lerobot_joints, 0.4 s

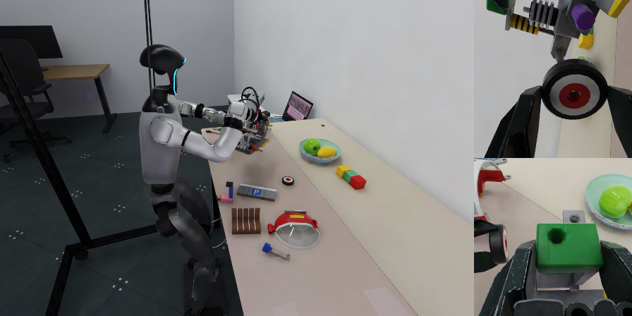R joints -74 -35 19 -7 82 71 -29, 371 3 215, 69 55 -47, 63 -78 2, 40. L joints -32 66 -35 -5 12 -16 1, 353 90 147, 72 -69 -6, -21 -15 -97, 48. Camera 69 -845 587, 20 83 -53, 97 -23 0
{"right_j1.pos": -73.9, "right_j2.pos": -35.1, "right_j3.pos": 18.9, "right_j4.pos": -7.1, "right_j5.pos": 82.2, "right_j6.pos": 71.2, "right_j7.pos": -28.7, "right_grip.pos": 49, "left_j1.pos": -32.4, "left_j2.pos": 66.0, "left_j3.pos": -34.7, "left_j4.pos": -5.4, "left_j5.pos": 11.8, "left_j6.pos": -15.9, "left_j7.pos": 1.1, "left_grip.pos": 58}

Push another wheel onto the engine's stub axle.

{"right_j1.pos": -73.5, "right_j2.pos": -34.3, "right_j3.pos": 19.3, "right_j4.pos": -7.9, "right_j5.pos": 82.6, "right_j6.pos": 71.0, "right_j7.pos": -25.4, "right_grip.pos": 0, "left_j1.pos": -31.5, "left_j2.pos": 66.6, "left_j3.pos": -34.0, "left_j4.pos": -6.2, "left_j5.pos": 11.4, "left_j6.pos": -15.9, "left_j7.pos": 1.7, "left_grip.pos": 5}
